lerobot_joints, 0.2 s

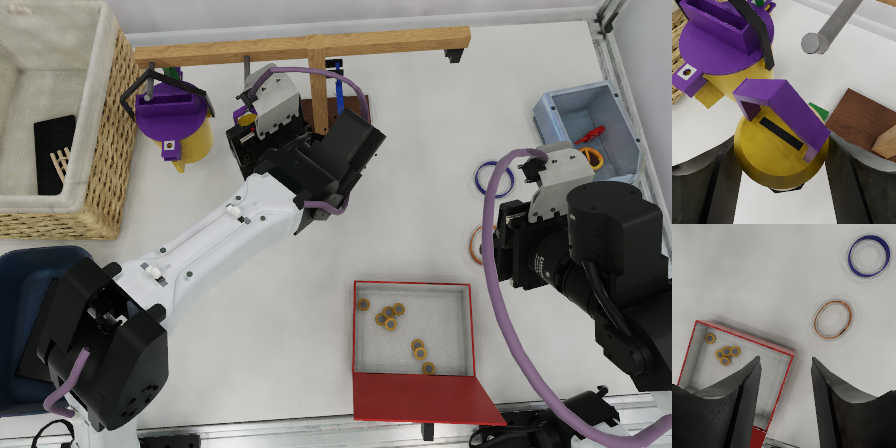R joints 17 53 52 -44 -2 7, 239 -223 208, 69 21 -69, 22 -97 -8, 37. L joints -45 120 97 -40 -71 -59, 430 96 173, 77 57 -30, 57 -81 -8, 58. Camera 68 -4 811, 33 -1 -94, -7 -100 -1
{"right_j1.pos": 16.7, "right_j2.pos": 52.8, "right_j3.pos": 52.3, "right_j4.pos": -43.5, "right_j5.pos": -1.7, "right_j6.pos": 7.2, "right_grip.pos": 46, "left_j1.pos": -44.7, "left_j2.pos": 119.8, "left_j3.pos": 96.8, "left_j4.pos": -40.0, "left_j5.pos": -70.8, "left_j6.pos": -58.5, "left_grip.pos": 72}

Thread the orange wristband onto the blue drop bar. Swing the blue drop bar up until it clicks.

{"right_j1.pos": 15.9, "right_j2.pos": 53.5, "right_j3.pos": 54.8, "right_j4.pos": -44.5, "right_j5.pos": 10.2, "right_j6.pos": 13.1, "right_grip.pos": 47, "left_j1.pos": -44.5, "left_j2.pos": 118.5, "left_j3.pos": 97.7, "left_j4.pos": -38.8, "left_j5.pos": -71.3, "left_j6.pos": -59.0, "left_grip.pos": 20}
